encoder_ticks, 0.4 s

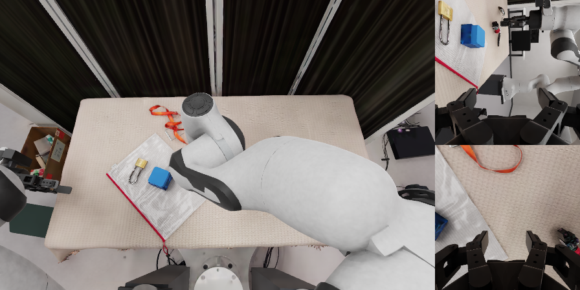R joints 25 19 9 -123 -5 141 -25, 471 71 112, 0 0 -100, 30 -95 0, 53. L joints 27 38 32 -103 -42 56 35, 335 475 200, -8 -98 -20, -3 -20 98, 85. Camera 196 19 867, 39 1 -92, 2 -100 -1
2330,2264,2156,651,1991,3654,1766,53,2359,2485,2416,877,1570,2688,2443,85

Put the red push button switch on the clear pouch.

2260,2194,2162,558,2007,3679,1588,53,2359,2485,2416,877,1570,2688,2443,85
